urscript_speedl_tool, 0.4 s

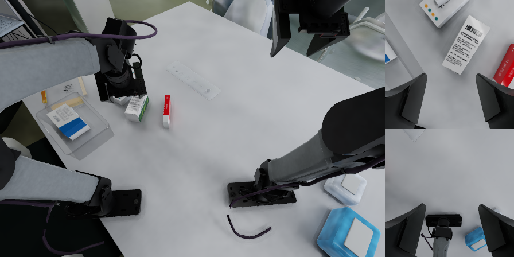R 246 234 372, -2 89 46, 100 0 5, 87. L -215 427 385, -26 83 49, 94 10 33, 80. Camera 552, 2 85 53, 100 -3 0

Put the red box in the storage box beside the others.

speedl(in_tool([0.000, 0.000, 0.000, 0.00, 0.00, 0.00]), a=5) # right
rq_move(0) # right
speedl(in_tool([-0.020, 0.136, -0.001, -0.24, -0.07, 0.26]), a=5) # left
rq_move(21) # left
